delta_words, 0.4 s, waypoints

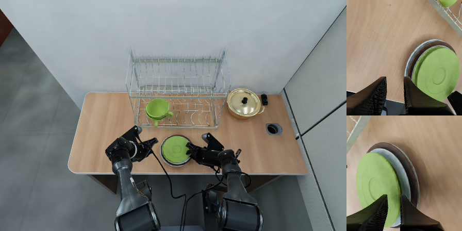R 88 874 319, -52 76 39, 68 64 -35, 18. L -96 839 311, 35 89 28, 78 -44 45, 23. Camera 936, 1 86 51, 100 -1 0

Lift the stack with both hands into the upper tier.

R right 6 up 3 near 4 tipaway 0 open 1 L right 8 down 3 away 6 tipaway 3 cw 4 tipright 2 open 11
